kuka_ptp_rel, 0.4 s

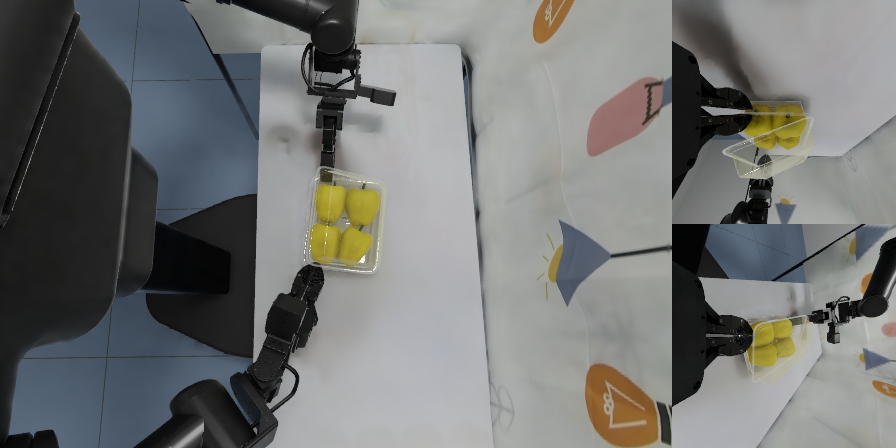R joints 29 -36 25 -115 5 10 30, 208 -40 96, 30 75 -59, 93 -37 -1, 0. L joints -3 39 -19 -82 49 70 -43, 233 172 49, -9 -81 -58, -7 -58 81, 8. Camera 256 -98 889, 0 19 -98, 100 -1 -1

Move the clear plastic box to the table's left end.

R: PTP_REL {A1 -2.08, A2 -0.55, A3 -4.22, A4 -2.24, A5 -6.48, A6 -2.16, A7 3.65}
L: PTP_REL {A1 6.13, A2 -8.83, A3 14.23, A4 -15.85, A5 4.86, A6 16.33, A7 31.69}
L: GRIP(0.0)
